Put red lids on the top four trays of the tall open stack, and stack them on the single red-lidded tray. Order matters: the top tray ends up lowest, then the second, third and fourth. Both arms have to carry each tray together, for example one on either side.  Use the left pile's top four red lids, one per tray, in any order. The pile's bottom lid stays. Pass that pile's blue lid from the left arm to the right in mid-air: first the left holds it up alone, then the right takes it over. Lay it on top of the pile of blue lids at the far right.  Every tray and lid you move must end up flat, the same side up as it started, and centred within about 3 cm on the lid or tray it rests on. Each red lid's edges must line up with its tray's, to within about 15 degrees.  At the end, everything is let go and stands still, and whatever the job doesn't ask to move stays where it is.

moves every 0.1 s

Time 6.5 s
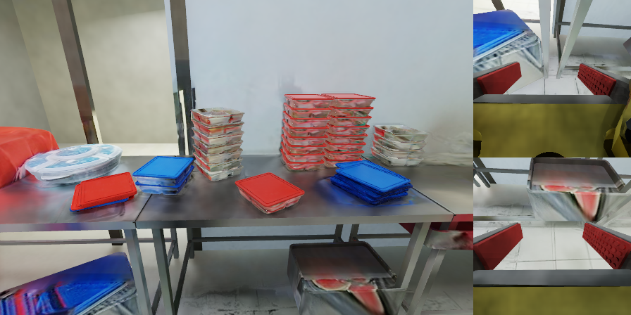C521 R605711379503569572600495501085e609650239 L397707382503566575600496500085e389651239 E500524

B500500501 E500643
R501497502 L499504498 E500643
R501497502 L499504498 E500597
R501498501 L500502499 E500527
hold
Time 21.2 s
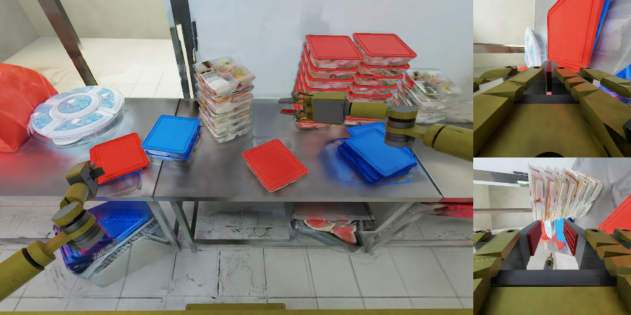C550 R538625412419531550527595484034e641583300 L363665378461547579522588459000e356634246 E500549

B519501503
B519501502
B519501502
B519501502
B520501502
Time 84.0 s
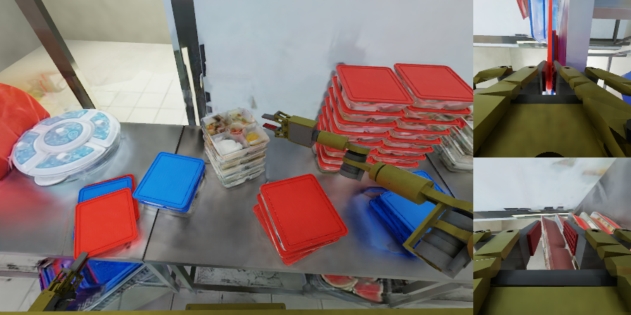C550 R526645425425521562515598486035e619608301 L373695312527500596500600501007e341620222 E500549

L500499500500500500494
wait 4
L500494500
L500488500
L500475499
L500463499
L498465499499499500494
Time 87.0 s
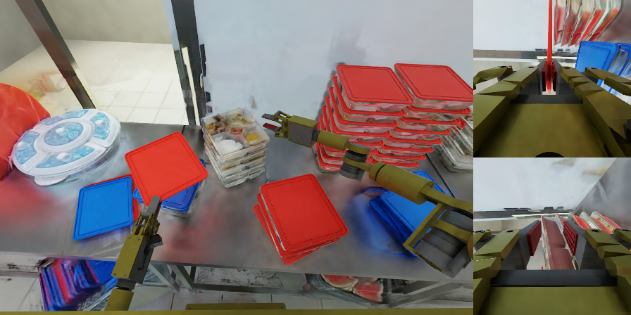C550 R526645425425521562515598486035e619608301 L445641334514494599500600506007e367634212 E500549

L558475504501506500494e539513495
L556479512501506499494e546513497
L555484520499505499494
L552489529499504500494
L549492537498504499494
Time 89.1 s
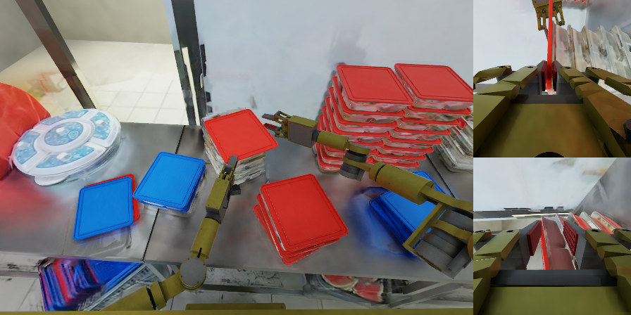C550 R526645425425521562515598486035e619608301 L497642371527500596500600500015e412641243 E500549

L502501500500500500518
L503500500500500500505
L512499500
L520499499
L526499499
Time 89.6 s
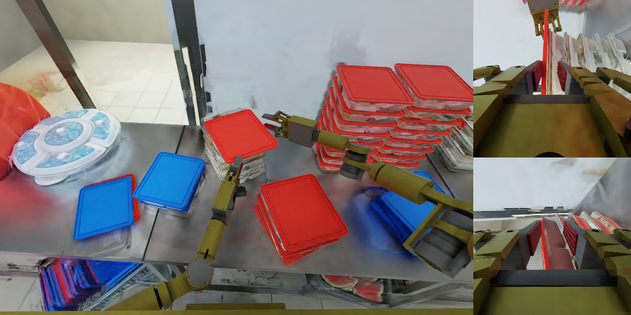C550 R526645425425521562515598486035e619608301 L501643371527501596500600499025e414641245 E500549

L529499500e521492516
L529498500e521491517
L529497500
L519498500
L510498500
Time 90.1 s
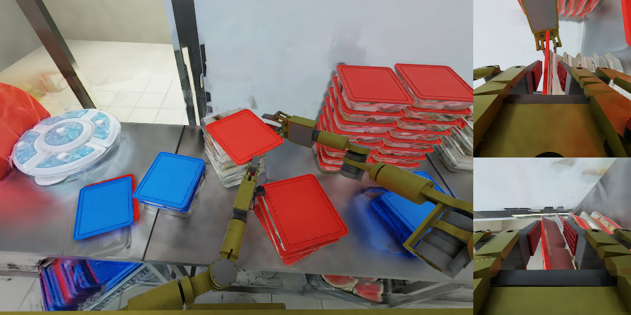C550 R526645425425521562515598486035e619608301 L516643371527501596500600499025e425637251 E500549

L503499501500500500475
L500500502499500500475
L497499507497500501486
L495499512496500501500
L493498515495499501500e499498507
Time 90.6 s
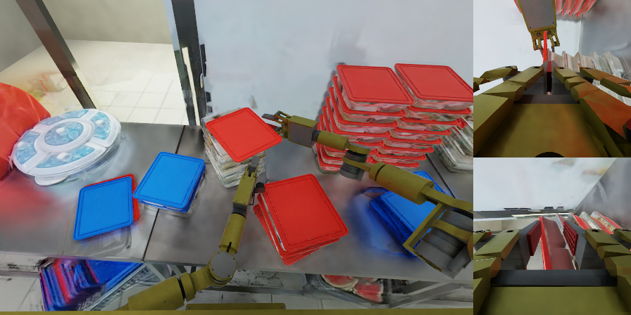C550 R526645425425521562515598486035e619608301 L515644375527506596499600494000e426637251 E500549

L491498517494499502500e498498509
L493497516495500501500
L494497514496500501500
L496498509497500501500
L498498505e494499512
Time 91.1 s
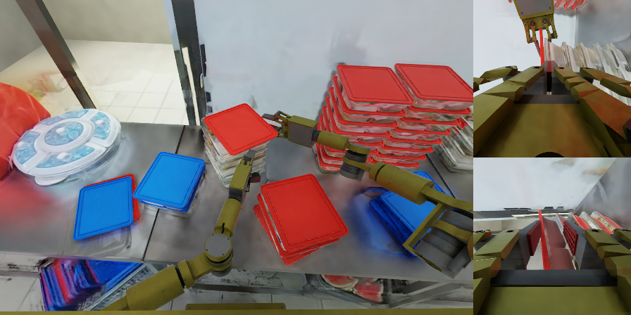C550 R526645425425521562515598486035e619608301 L512643381527514595496599486000e426636253 E500549

L499500497499500500536e491500510
L500499490500500500536
L496499481500501500531
L492500474499502501511
L478502477497504501500
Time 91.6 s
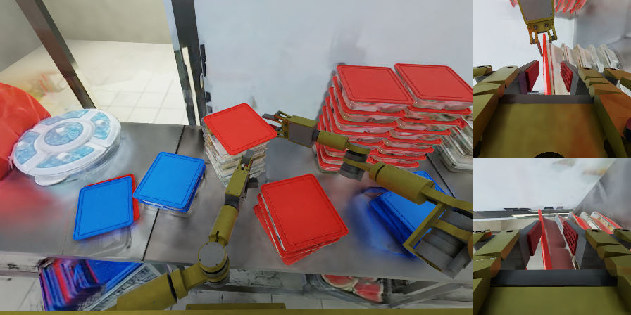C550 R526645425425521562515598486035e619608301 L509641374529515594495599486036e419638250 E500549

L465502482495506501500
L451503483494508502500
L444502482494510502500
L446502493495509501500
L452502503496508502500e439493508
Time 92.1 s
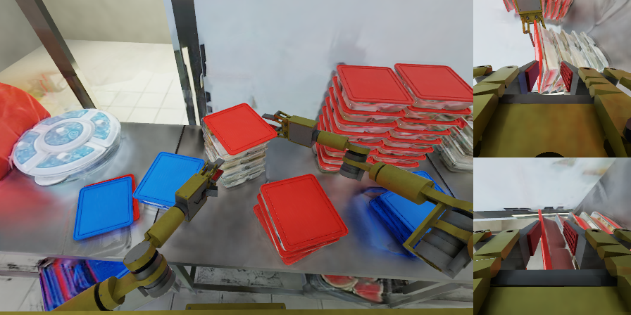C550 R526645425425521562515598486035e619608301 L483643366543526586489597476036e389642245 E500549

L459501519499507502500e450489516
L465500531501505500500
L469502545502504500500
L476500554503504499500
L479499549503503499500
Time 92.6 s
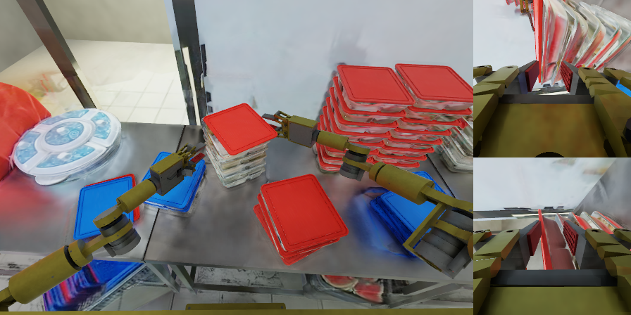C550 R526645425425521562515598486035e619608301 L468643386552523582488597480036e371634258 E500549

L484500541502502499500
R496500498 L497499532502501499500
R492500496 L508499525
R490499495 L512498515
R490499495 L511498507
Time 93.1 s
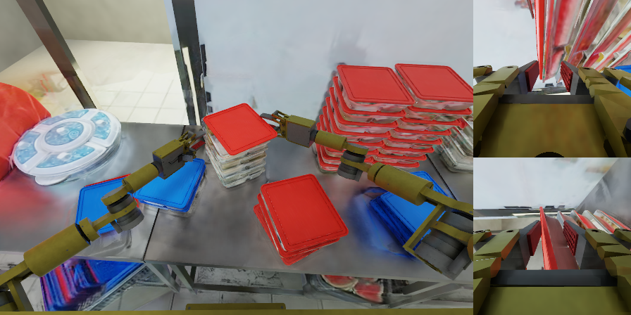C550 R524644425425520563516598487035e619608300 L468644400554521582489598482036e373632268 E500549

R494499497 L506499503
R499500499
hold
hold
R505500497
R510499493
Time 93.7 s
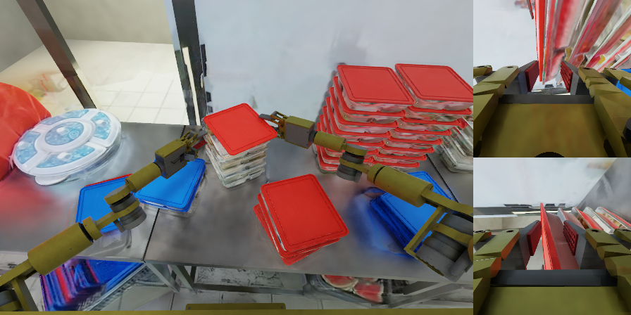C550 R523643423425520562515598487035e620609299 L469644400554521582490598482036e375632268 E500549

R518499487499500499500
R526500483
R528501483
R526501483
R518505484
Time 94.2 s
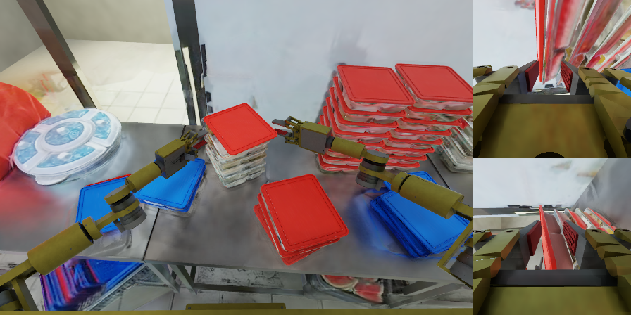C550 R536643414425521562516598486035e634611292 L469644400554521582490598482036e375632268 E500549

R510511485
R501509489
R495505491
R491501493
R488500494
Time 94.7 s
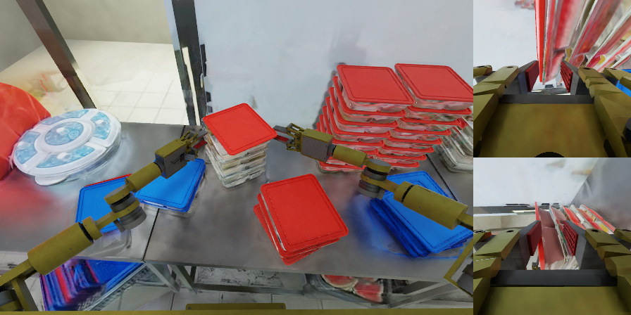C550 R535646409425522563516598486035e636614287 L469644400554521582490598482036e375632268 E500549

R488499494
R488500494
R490500496
R492500497
R496499498
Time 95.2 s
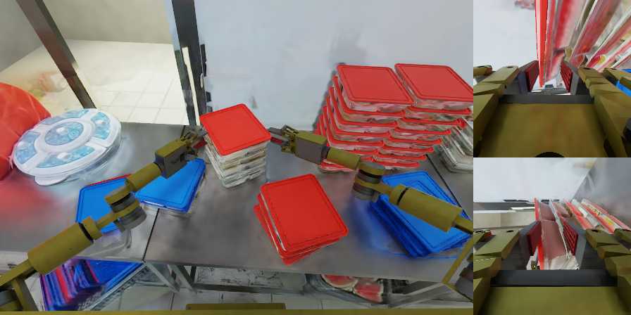C550 R530647407425522563516598486035e634615287 L469644400554521582490598482036e375632268 E500549

hold
R503500502
R506499504
R502494511
R496489517
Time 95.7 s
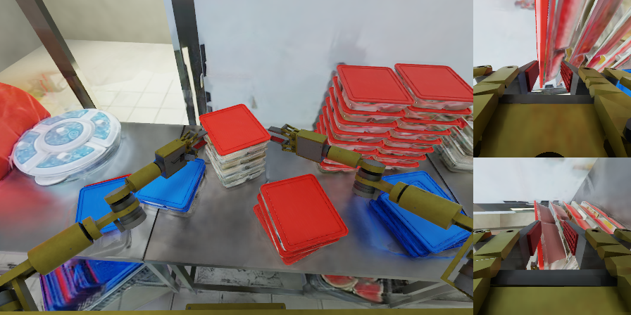C550 R531646410425522562517598486035e633614289 L469644400554521582490598482036e375632268 E500549

R490491521
R487495524
R485496524
R485497523
R489498517
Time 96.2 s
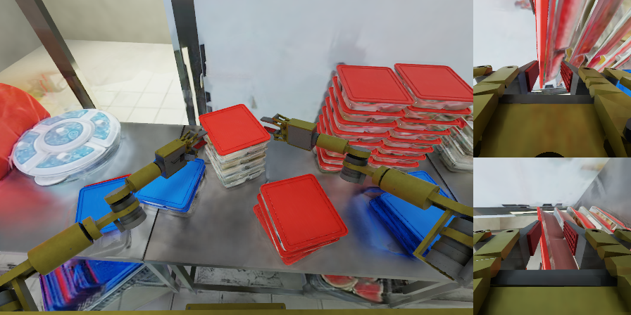C550 R524645421425522562517597485035e623609298 L469644400554521582490598482036e375632268 E500549

R492498511
R497499506
R499499502
hold
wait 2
R497499498 L504499501
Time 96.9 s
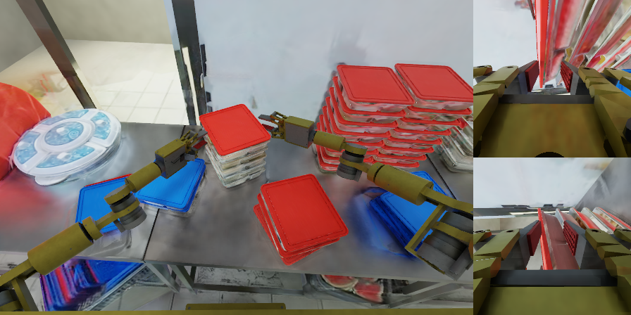C550 R523644424425522562517598486035e619608300 L470644400554521582490598482036e375632268 E500549

R493499496 L507498503
R491500495501499500496 L508498504500501500495
R491500496 L509499504500501500495
R494500497500500500495 L507499503500500500494
R496500498499500500494 L504499502500500500494
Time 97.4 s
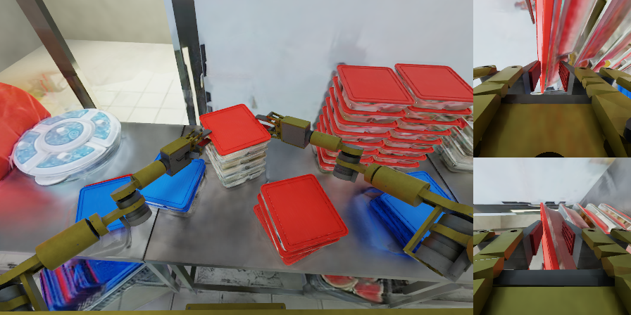C550 R519643423425521562517598487029e618609300 L473644402554521581489598482029e378631271 E500549

R498500499499500500494 L502499501500500500495
R500499499500500500494 L501499500500500500494
R500499499500500501495 L500499500500500500495
R499500500500500501495 L500499500500500500495
R499500500500500500507 L501500500500500499507
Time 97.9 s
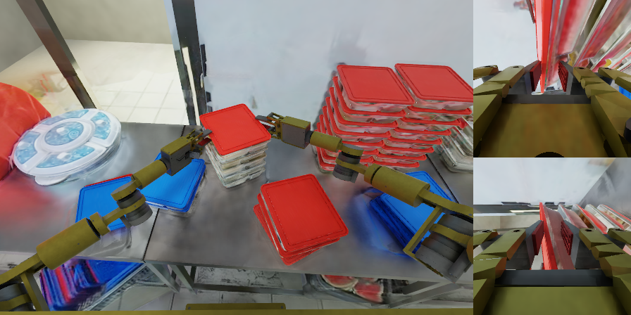C550 R519644423425521563517598487027e618609300 L473644403554521582488598483028e378631271 E500549

hold
hold
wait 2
R500495498 L501495498
R501491496 L503491496
R505485491 L507485491
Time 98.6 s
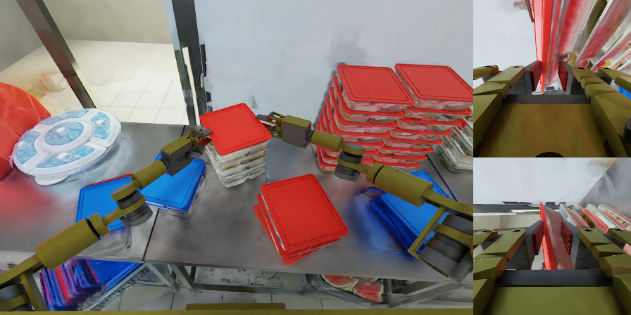C550 R520641421425522563517598487027e622609299 L474642402553522582488598482027e377631271 E500549

R509480486 L509479487
R514481480499499501500 L514480481500502500500
R517484475499498501500 L518483476500504500500
R524492468500497500500 L522490470500504500500
R527497462500496500500 L526495465500505500500
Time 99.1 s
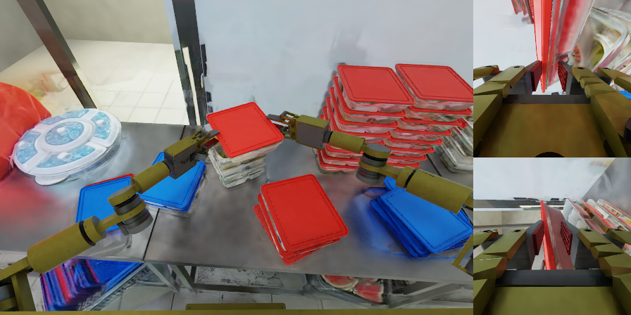C550 R530633408423521560517598488026e640606292 L483634389557522579487598483027e375631271 E500549

R531501459499496500500 L528498461500506499500
R531503457499496500500 L528499459500505499500e510511481
R532503457499497500500 L529501459500505500500e513512480
R532503456499497500500 L530501459499505500500
R532506456 L529502460499505499507
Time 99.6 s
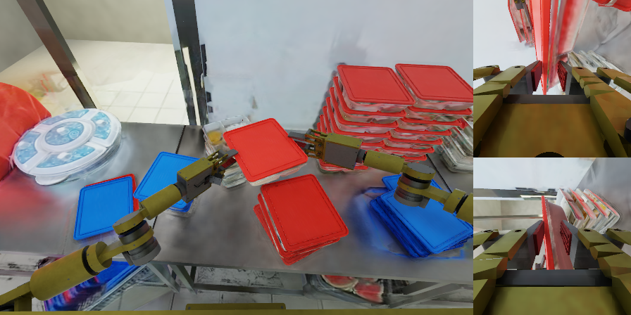C550 R546633385419521555518598489025e659604273 L498635368565522573485598484026e380636262 E500549

R531505457500498499507 L529503460500505499500
R530506457 L528505460500505500500e518512473
R531509457 L528505460499505500500e520511470
R530508457 L527505461499504499500
R530510457 L527506462499504499500
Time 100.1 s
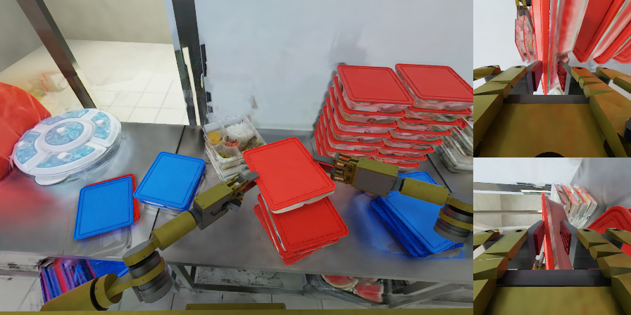C550 R562636362418521553518598490024e670601250 L514637346571522567484598486025e389641249 E500549

R526508462 L525506466499504499500
R523508465 L522505469500504499507e518505471
R518511473 L517509476e518504469
R514514481499500500507 L512512482499501500500
R509518488 L508517489
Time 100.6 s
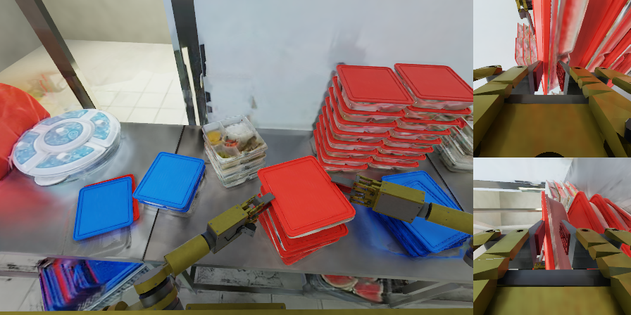C550 R572642347418522553519598489022e672599233 L523642333575521563483598486023e396643237 E500549

R505520494 L504520495499501500507e509500478
R501516497500500500507 L501517498e508500480
R500512499 L499513500
R500508500 L500509500
R499505500 L500506500500500500507
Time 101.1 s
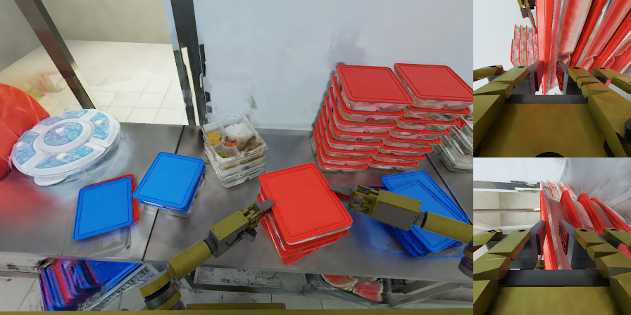C550 R573649346418522553518598489021e670603232 L524649333575521563483598487021e398643231 E500549

R499502500 L500502499
hold
hold
R500500499500500501507
R506499501500500500514 L495499498500500499514
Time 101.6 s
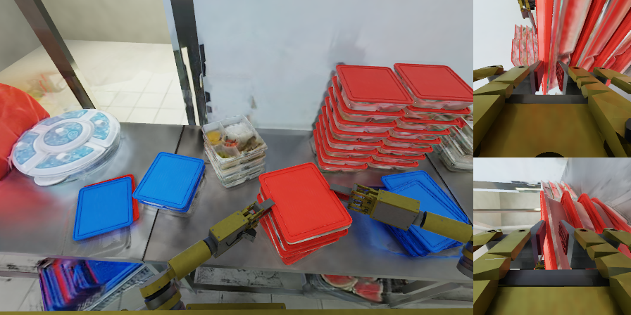C550 R573649346418521553518598489021e670603232 L524649332575521563484598487022e397643230 E500549

R512499503500500500512 L488499497500500499512
R521498506500500500510 L478499495500500500509
R527498509 L470499494
R527493513502499504500 L459501500500499499500
R525489516505499508500 L451502507501499499500
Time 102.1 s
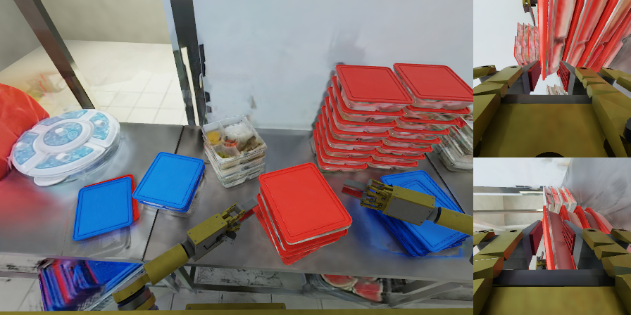C550 R585647350416516552514599491031e671602235 L508648331575519563486598488031e384642227 E500549

R520482517506499509500 L443505513502499499500
R514478515505499509500 L439506517502498498500
R503473508504499506500 L439507519
R492469501503499504500 L439507521500497501500
R484474504501499503500 L440507523499496502469
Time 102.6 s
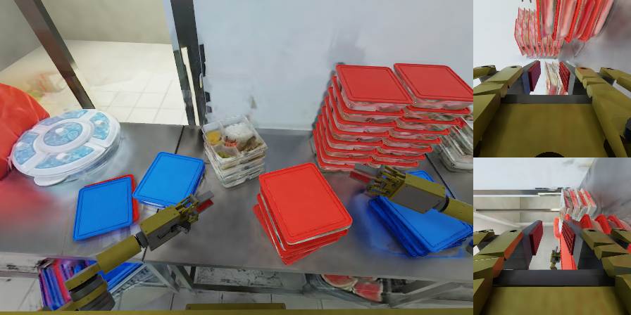C550 R587634355414501551501600499031e668606240 L476651341573517566488599489025e361634225 E500549

R479480509e502496508 L442508524497496503469
R469489519 L442508527496496505481
R462497529 L444508529495496506500
R458498533501499501500 L445509531494495507500
R457499535 L446509532493495508500
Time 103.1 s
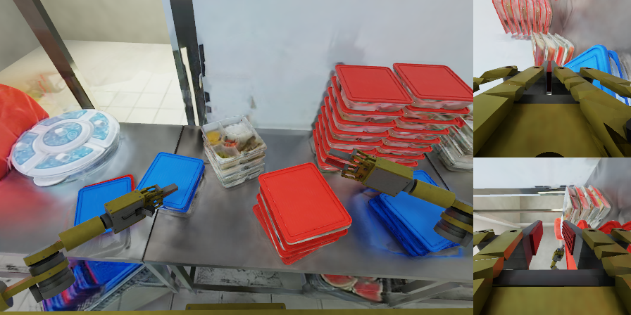C550 R570631366413501550501600499031e664609250 L448657354566529569481596478000e342622233 E500549

R463500529 L447508533492495508500
R471498523 L446508534492495508500
R481499515 L446509533492495508500
R488499509 L446509533492494508500
R495499505 L446508534492494508500e481446540
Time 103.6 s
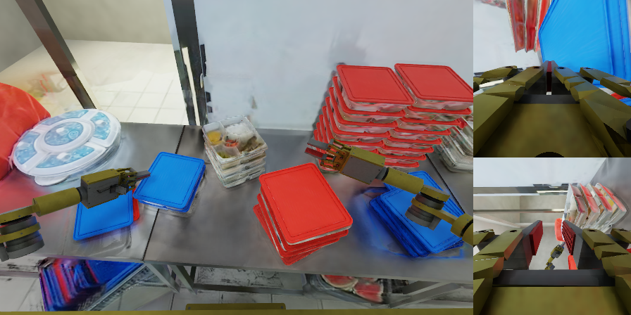C550 R556631377413500550500600500031e656614262 L416663373552551569472586458000e326598254 E500549

L446508533491494507500e487446540
L443511532492490507500
L444513529493485505500
L449518522495480504500
L451523516496476502500
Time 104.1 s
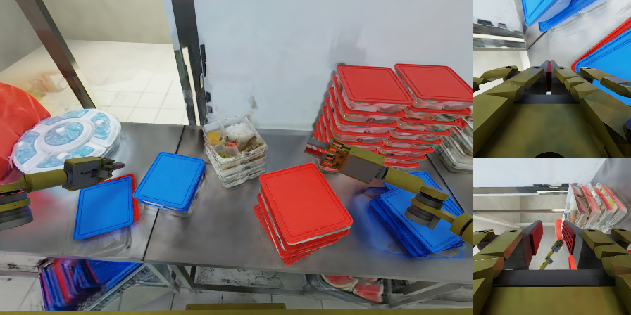C550 R556631378413500550500600499031e656614263 L385671388525564572479576439000e324587265 E500549

L457527508497473500500
L462529504498471500500
L466527502499473500500
L471525501500475499500
L477520501499479499500
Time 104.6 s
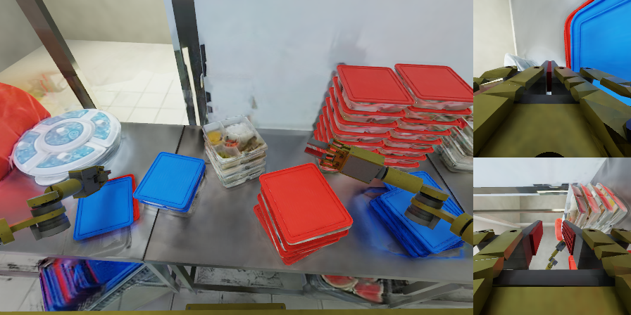C550 R556631378413500550500600499031e656614263 L365686390487567573511574434000e336608262 E500549

L482516501499484499500
L489511501500490499500
L494506500500494500500
L497502500
hold
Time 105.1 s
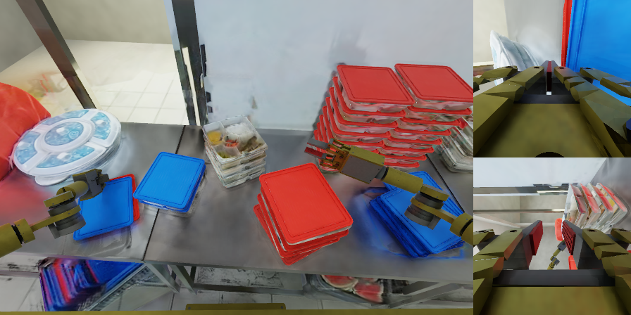C550 R556631378413500550500600499031e656614263 L360690390477567570521574436000e342615264 E500549

hold
hold
L501503500
L501507500
L500510501
L500511501
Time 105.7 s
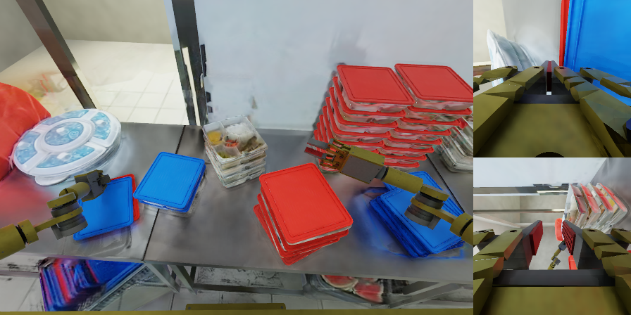C550 R556631378413500550500600499031e656614263 L360693390477567571521574436000e343616263 E500549

L502508495
L504504489
L506503482
L507501477
L508501475
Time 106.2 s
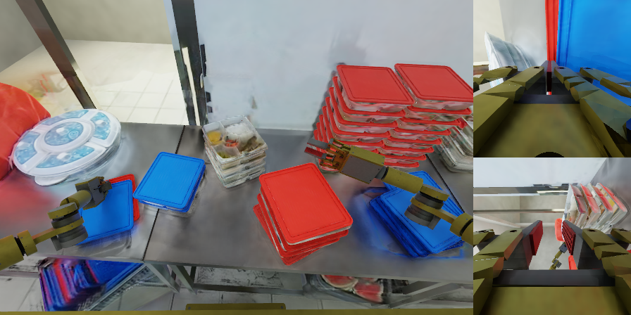C550 R556631378413500550500600499031e656614263 L363695383477567571521575437000e343618258 E500549

L508500476
L507501475
L508501475
L508501476
L508501476
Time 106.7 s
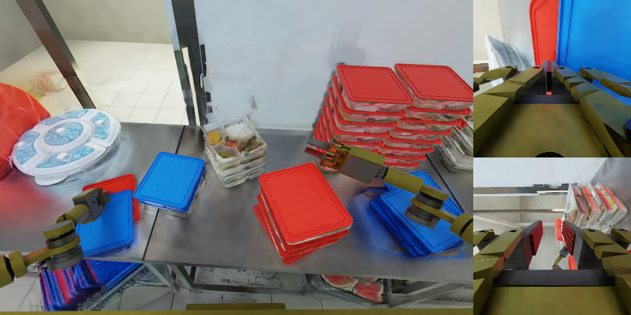C550 R556631378413500550500600499031e656614263 L367694370477566571521575437000e341619250 E500549

L507501481
L504501487
L502499494
L501498498
L500490500504501501500
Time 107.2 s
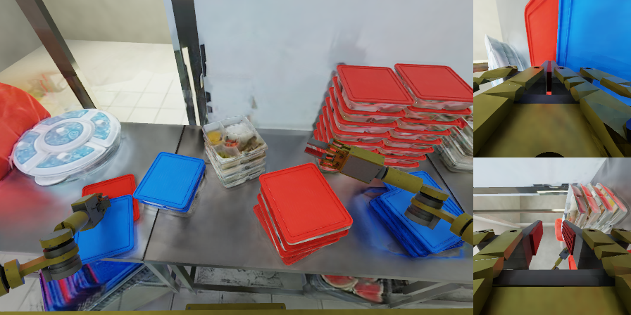C550 R557631378413500550500600499031e656614263 L368694366477566572521575438000e340619246 E500549

L499482501507502502500
L500482494508504503540
L500483486508504503540
L501491471508504502540
L503497460509505502521
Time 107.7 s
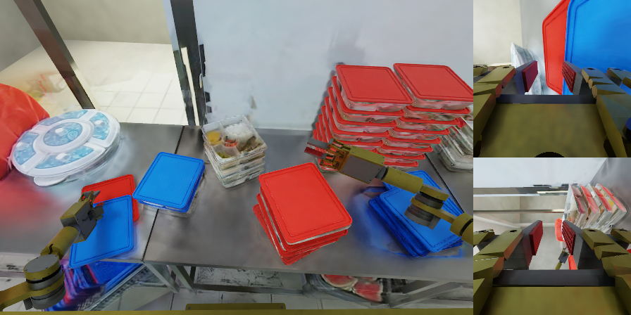C550 R557631377413500550500600499031e656614263 L369685358480552583514586450043e336616232 E500549

L504500446510507503507
L505500438512508503500
L504502433512508504500
L505501433512508503500
L506500433512508502500
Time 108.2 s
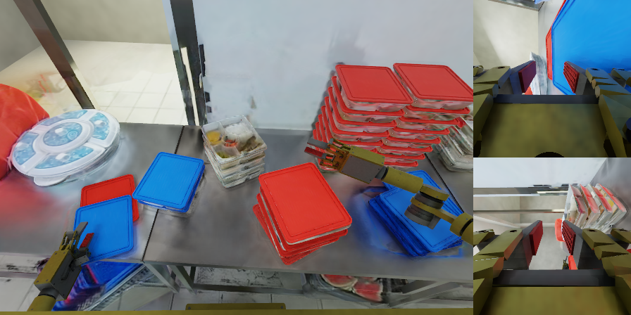C550 R556631378413500550500600499031e656614263 L372683326491528596505596472046e334609210 E500549

L506499435512508502500
L506501443511507502500
L505503449510507501500
L504512463509505500500
L502521473508503501500e527524493
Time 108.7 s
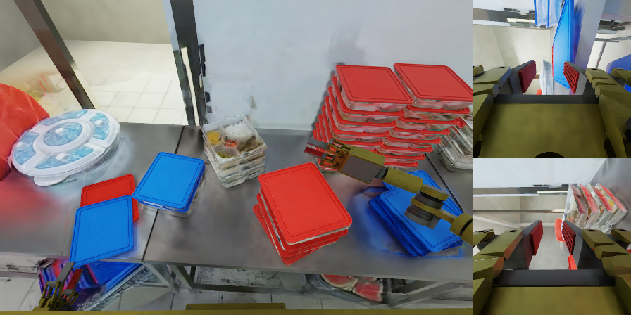C550 R556631378413500550500600499031e656614263 L375686298502508600501600492046e340612203 E500549

L502529485506502500500
L501535494505500500500
L499529502503500501500
L499519509502500500500
L497510511
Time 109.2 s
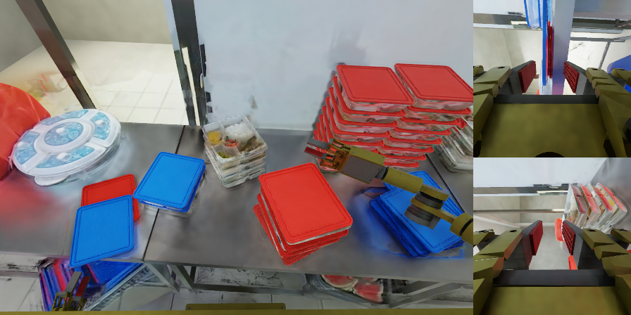C550 R556631378413500550500600499031e656614263 L374699298503501600500600499046e354626207 E500549

L496503512
L498500506
hold
hold
hold
L498499504
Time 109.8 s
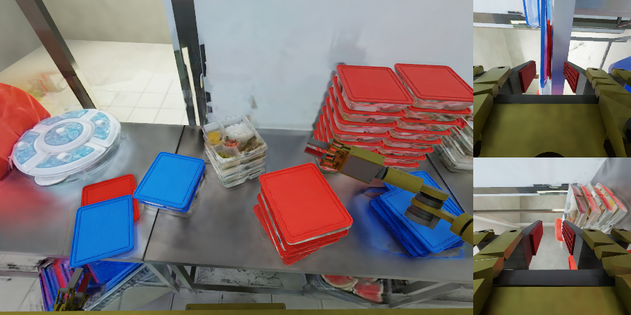C550 R556631378413500550500600499031e656614263 L374700300503501600501600499046e354627209 E500549

L496499508
L495499513
L494499516
L495496512
L496494508
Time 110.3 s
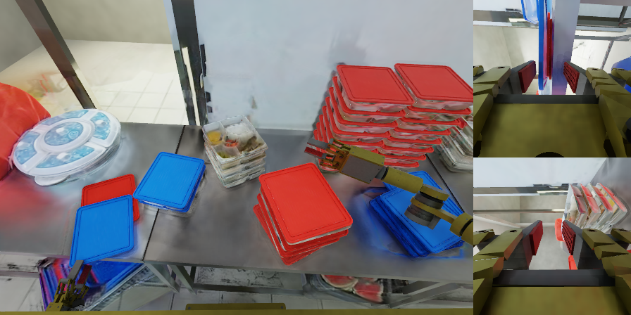C550 R556631378413500550500600499031e656614263 L371699306503501600501600499046e352626212 E500549

L498494504
L499493501
L500495499500500500460
L500498499500500500460
L500500500500500500466
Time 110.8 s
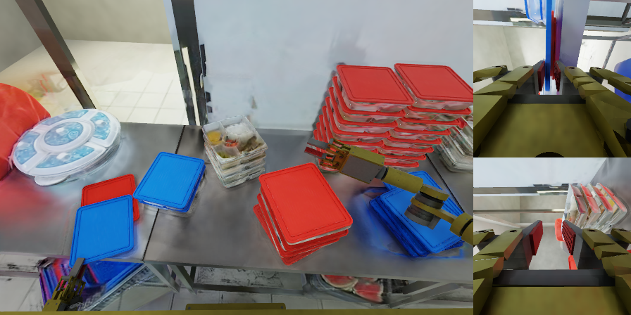C550 R556631378413500550500600499031e656614263 L371697307503500600501600500011e350625211 E500549

L500500500500500501486
L500499500500500500494
L500500500500500500494
L500500500500500500494
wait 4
L500493500
L500487500
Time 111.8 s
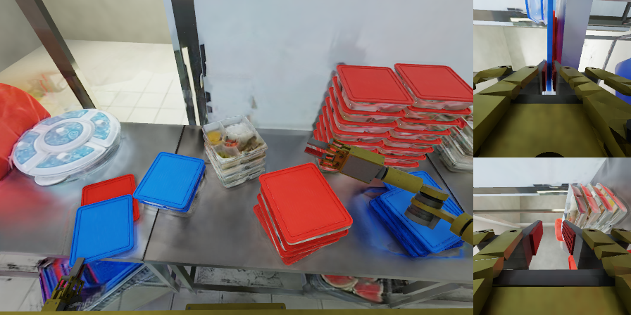C550 R556631378413500550500600499031e656614263 L371695308503500600501600500007e348623210 E500549

L500473499
L500461500
L497462497499498500494
L494465494499496500494
L487470490498490500494
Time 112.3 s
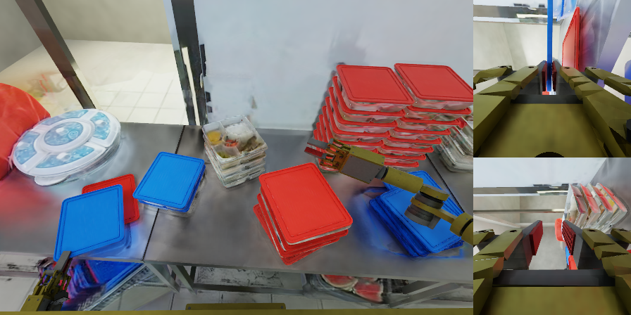C550 R557631377413500550500600499031e656614263 L369676307497501600500600499007e338611203 E500549

L480475486497485499494
L481476486497483499494
L483475487497481499494
L493477493498486499494
L503478500499490499494
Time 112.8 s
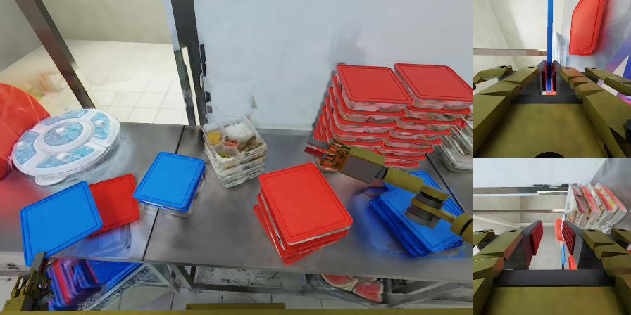C550 R556631378413500550500600499031e656614263 L362663302469506595501600495007e342607192 E500549

L516480509501495500494
L527481515
L540482523502505500494
L549483530504509500494e507519516
L552482532504509501494
